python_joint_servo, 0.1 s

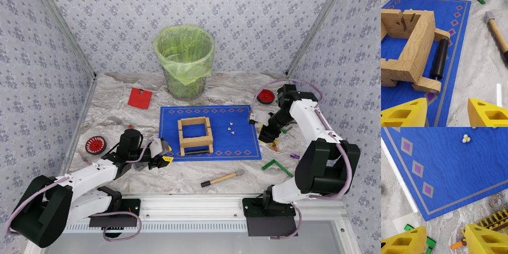R joints -7 88 69 -69 -15 -73, 271 -295 133, 5 24 -97, 92 -40 -5, 35. L joints -25 66 17 10 43 29, 197 89 97, 22 -85 -47, -97 -25 0, 35. Camera -112 -2 853, 50 0 -87, 0 -100 -1
right.servo_j([-0.125, 1.538, 1.197, -1.209, -0.259, -1.274])
right.gripper.move(0.035)
left.servo_j([-0.441, 1.146, 0.289, 0.173, 0.752, 0.512])
left.gripper.move(0.035)

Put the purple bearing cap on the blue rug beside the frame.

right.servo_j([-0.257, 1.484, 1.110, -1.205, -0.163, -1.409])
right.gripper.move(0.036)
left.servo_j([-0.441, 1.146, 0.289, 0.173, 0.752, 0.514])
